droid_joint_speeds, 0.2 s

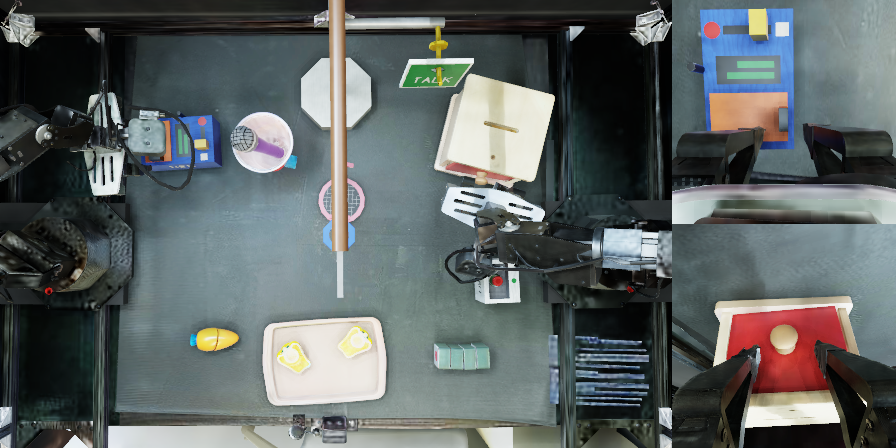R joints -5 -10 49 -30 59 -61, 115 -254 79, 42 -11 -90, 26 97 1, 41. L joints 57 -25 54 -14 52 62, 166 322 94, 1 -25 -97, -100 -5 0, 29. Camera 19 -3 861, 4 0 -100, 0 -100 0

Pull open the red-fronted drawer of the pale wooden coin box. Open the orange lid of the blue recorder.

[0.01, -0.01, 0.01, -0.01, -0.01, 0.02, 0.33, 0.00, 0.00, 0.00, 0.00, 0.00, 0.00, 0.53]
